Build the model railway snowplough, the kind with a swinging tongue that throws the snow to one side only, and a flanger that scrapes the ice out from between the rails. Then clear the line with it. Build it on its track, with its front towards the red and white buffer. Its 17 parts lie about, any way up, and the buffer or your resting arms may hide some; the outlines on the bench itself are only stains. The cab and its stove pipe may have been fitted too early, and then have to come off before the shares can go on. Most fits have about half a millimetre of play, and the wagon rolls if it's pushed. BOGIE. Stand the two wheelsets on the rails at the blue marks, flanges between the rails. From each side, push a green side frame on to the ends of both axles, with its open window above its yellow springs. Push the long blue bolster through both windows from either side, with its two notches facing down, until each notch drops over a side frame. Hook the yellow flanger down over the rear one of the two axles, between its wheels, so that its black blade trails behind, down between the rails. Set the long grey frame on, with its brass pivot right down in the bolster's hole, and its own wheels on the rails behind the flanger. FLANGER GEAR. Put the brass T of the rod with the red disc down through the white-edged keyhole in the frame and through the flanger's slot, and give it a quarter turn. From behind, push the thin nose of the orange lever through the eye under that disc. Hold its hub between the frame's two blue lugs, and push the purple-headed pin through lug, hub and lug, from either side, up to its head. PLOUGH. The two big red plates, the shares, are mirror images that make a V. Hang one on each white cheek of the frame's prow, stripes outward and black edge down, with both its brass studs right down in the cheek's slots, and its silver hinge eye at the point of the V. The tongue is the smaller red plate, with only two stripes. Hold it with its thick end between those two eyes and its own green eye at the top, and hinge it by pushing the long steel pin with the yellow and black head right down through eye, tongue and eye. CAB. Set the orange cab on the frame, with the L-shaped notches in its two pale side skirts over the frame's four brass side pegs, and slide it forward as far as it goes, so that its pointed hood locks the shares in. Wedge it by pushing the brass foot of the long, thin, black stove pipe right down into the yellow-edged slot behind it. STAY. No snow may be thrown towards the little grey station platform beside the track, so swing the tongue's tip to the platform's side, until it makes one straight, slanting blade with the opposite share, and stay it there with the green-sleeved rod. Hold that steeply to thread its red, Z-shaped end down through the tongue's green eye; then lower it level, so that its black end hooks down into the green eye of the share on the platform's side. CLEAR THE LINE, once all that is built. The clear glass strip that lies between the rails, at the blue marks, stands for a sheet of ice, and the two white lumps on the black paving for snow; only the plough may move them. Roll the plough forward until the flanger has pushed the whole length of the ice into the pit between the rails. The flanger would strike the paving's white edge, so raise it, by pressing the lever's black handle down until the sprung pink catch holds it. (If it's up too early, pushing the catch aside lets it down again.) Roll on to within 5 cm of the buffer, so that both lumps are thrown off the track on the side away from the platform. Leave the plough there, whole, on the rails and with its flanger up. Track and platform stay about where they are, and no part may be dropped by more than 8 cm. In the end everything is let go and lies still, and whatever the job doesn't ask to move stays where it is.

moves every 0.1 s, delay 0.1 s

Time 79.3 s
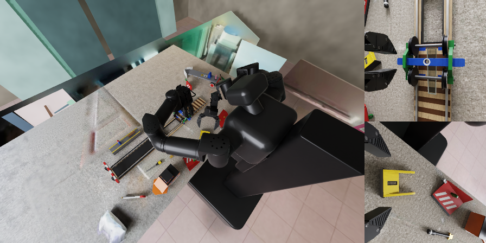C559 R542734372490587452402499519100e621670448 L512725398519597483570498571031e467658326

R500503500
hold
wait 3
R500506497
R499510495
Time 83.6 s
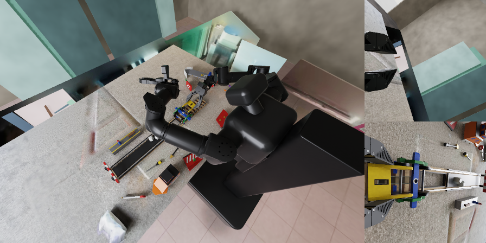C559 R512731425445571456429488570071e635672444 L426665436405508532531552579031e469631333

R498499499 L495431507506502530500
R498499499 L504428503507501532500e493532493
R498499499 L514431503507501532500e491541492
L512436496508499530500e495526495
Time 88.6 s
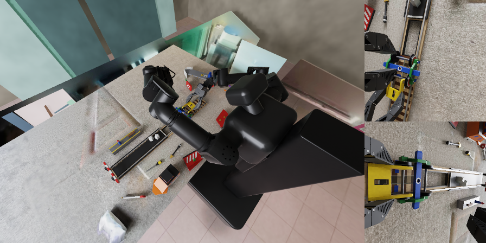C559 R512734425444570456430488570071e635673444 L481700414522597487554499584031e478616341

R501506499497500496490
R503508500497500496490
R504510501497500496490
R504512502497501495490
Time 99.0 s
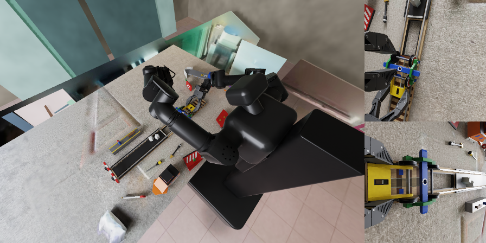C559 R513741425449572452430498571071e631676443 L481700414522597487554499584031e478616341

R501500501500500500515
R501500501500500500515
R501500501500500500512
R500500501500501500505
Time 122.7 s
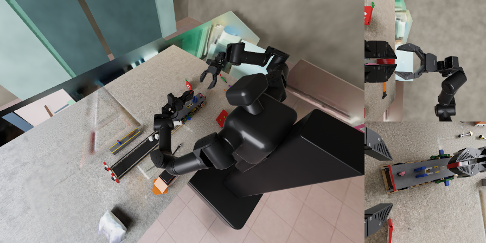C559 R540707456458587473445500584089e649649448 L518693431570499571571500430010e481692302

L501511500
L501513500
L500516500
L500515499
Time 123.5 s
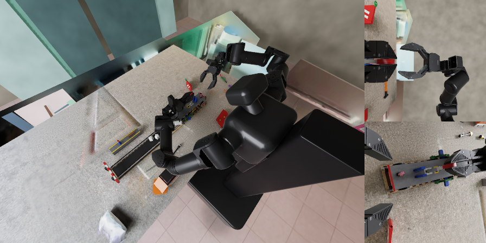C559 R540707456458587473445500584089e649649448 L518697431571498571571500429010e483694303

L500502500
L500502500
hold
hold
hold
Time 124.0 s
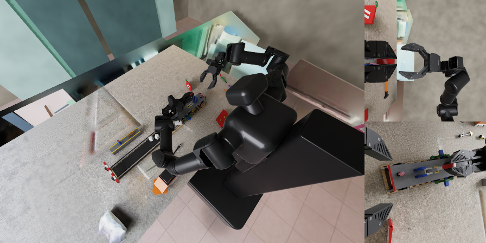C559 R540707456458587473445500584089e649649448 L518697431570499571571500430010e483694303

L500504500
L500507500
L500509500
L500509500500500499491
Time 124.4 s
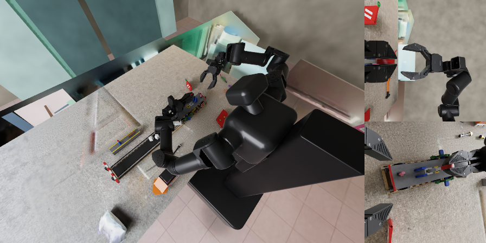C559 R540707456458587473445500584089e649649448 L518699431570499571571499430010e483694303

L500510501
L500509501499500499491
L500510500
L500509500
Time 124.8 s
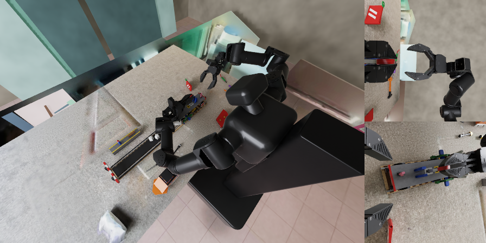C559 R540707456458587473445500584089e649649448 L517704431570500571571498430010e484695304

L501509500
L501508500
L501504500
hold
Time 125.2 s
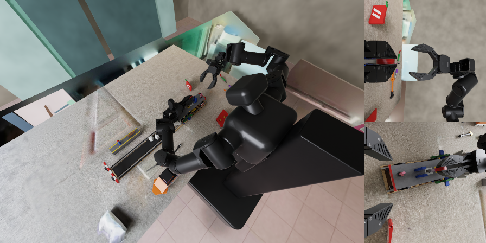C559 R540707456458587473445500584089e649649448 L517707431570500571571497430010e485696305

hold
hold
hold
L500499500501496500491
L500499500501491500491
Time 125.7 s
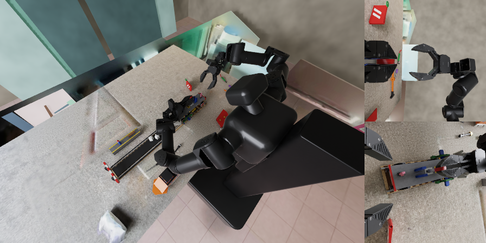C559 R540707456458587473445500584089e649649448 L518707431570500572572498431010e486697303

L499500500500483500491
L498500500499477500491
L498500498499475500491
L498500498500475500491
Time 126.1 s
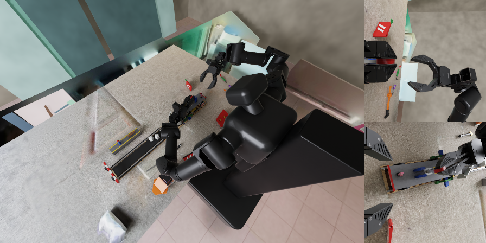C559 R540707456458587473445500584089e649649448 L517707432547500588588498453010e489699293

L498500498500474500491e525514474
L497500498499473500491e530516480
L497500498499472499491
L498499499500473499491
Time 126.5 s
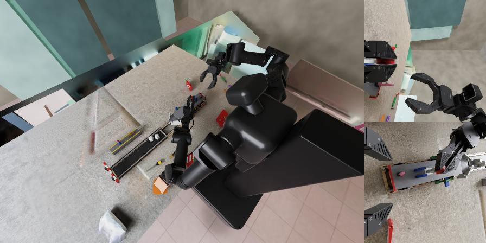C559 R540707456458587473445500584089e649649448 L516707432509501600600499491010e498704284

L499499499500473499491
L499500499499473500491
L499500499499473500491
L499500499500473500491e553515520
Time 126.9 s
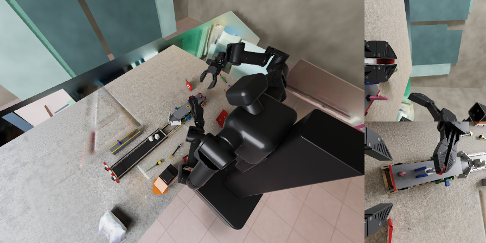C559 R540707456458587473445500584089e649649448 L515707431468501595595500532010e514711286

L499500499500473500491e553512526
L499501499500473499491
L500501500500481499491
L501502501499488499491
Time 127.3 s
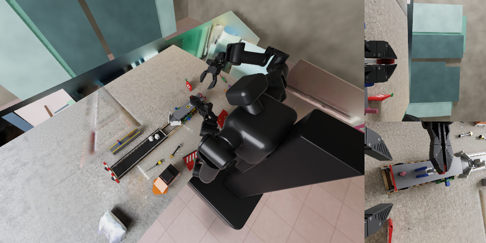C559 R540707456458587473445500584089e649649448 L514707431435501576576499565010e533715295

L500502500499494500491e497500512
Le489500505
hold
hold
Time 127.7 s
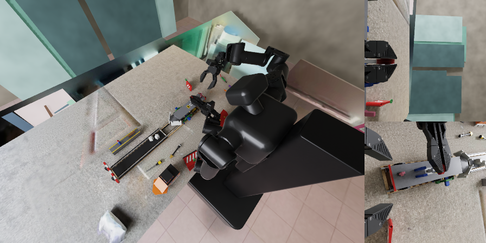C559 R540707456458587473445500584089e649649448 L514707431429502570570499571010e535715300

L500499500500500501515
L500500500500500501515
L500500500500500500512
L499500499500500500505e490500502
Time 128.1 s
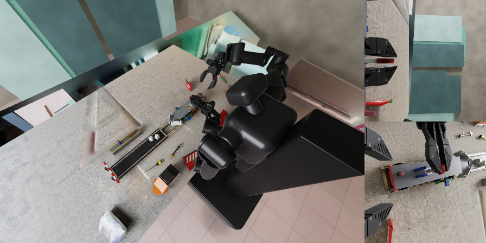C559 R540707456458587473445500584089e649649448 L514707431429501570570500571020e535715300

Le490500502
L500498501
hold
hold
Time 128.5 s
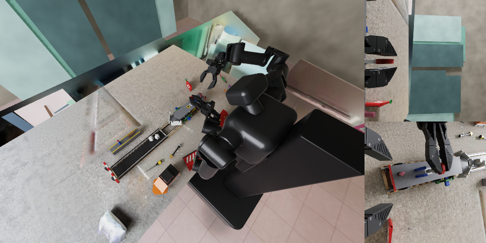C559 R540707456458587473445500584089e649649448 L514707431429501570570500571023e533715301

hold
hold
hold
hold
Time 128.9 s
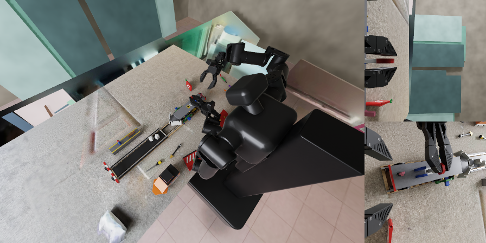C559 R540707456458587473445500584089e649649448 L514707431429501570570500571023e533715300

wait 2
L504500496
L509500491
L518500483
L525501477e498500486
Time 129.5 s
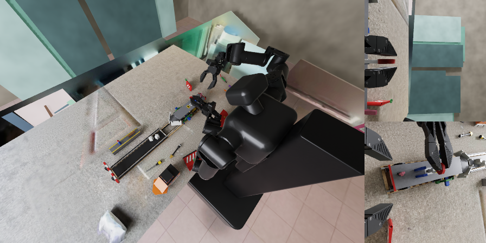C559 R540707456458587473445500584089e649649448 L516707428429501570570500571023e532715299

L513490481499507503500e478498480
L498476488498513507500
L475465480494525514500
L464462471490537521500
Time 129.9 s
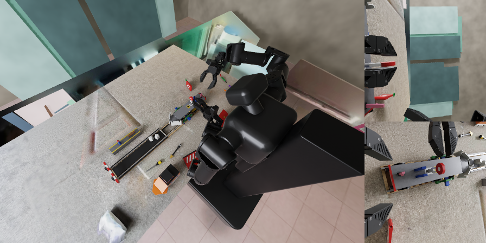C559 R540707456458587473445500584089e649649448 L519703421441500581581508559023e520710287

L451459459484536525500
L454459456479534525500
L453461452474527522500e439357445
L452466450470520520500
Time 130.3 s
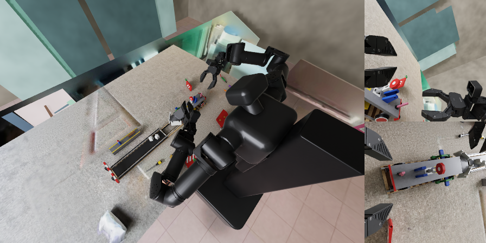C559 R540707456458587473445500584089e649649448 L502692404489518598591542502023e482671260

L456469449471510513500
L453475447471502507500
L456480446477495499500
L454481445484488492500
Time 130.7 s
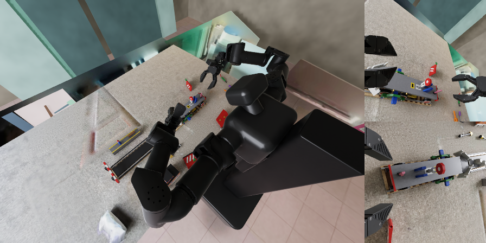C559 R540707456458587473445500584089e649649448 L484683381498558582584545470023e484614249

L458488440495486484500
L460490439505486479500
L468499437514488476500
L481502461512493486500
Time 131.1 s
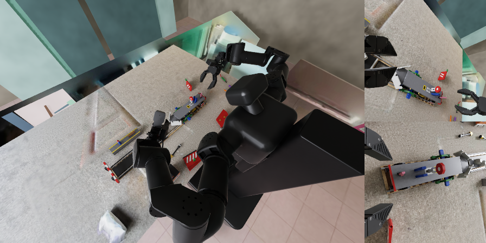C559 R540707456458587473445500584089e649649448 L469677357501560580596521483023e504602240

L484508458514494485500
L496507457518499486500
L497520453515497488500
L506516472509499493500
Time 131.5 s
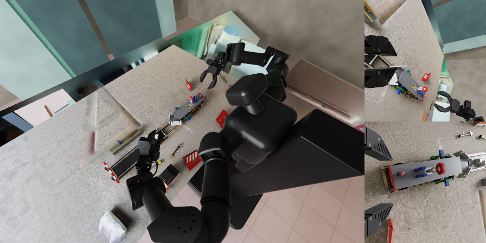C559 R540707456458587473445500584089e649649448 L464679339507539592600504491023e508610233

L506514483503499497500
L505505494
L502503499
L502500501
